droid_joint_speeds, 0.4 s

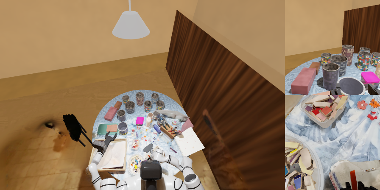R joints 34 118 -132 -97 -154 -89 214, 262 -49 26, 17 11 -98, 54 -84 0, 20. L joints 9 -121 56 104 103 62 -120, 426 313 245, 92 -29 -28, -30 -95 2, 62. Camera -46 60 1306, 67 -3 -74, -3 -100 1

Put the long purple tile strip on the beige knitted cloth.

[0.09, -0.21, 0.10, -0.27, 0.23, -0.19, 0.07, 0.70, 0.00, 0.00, 0.00, 0.00, 0.00, 0.00, 0.00, 0.00]
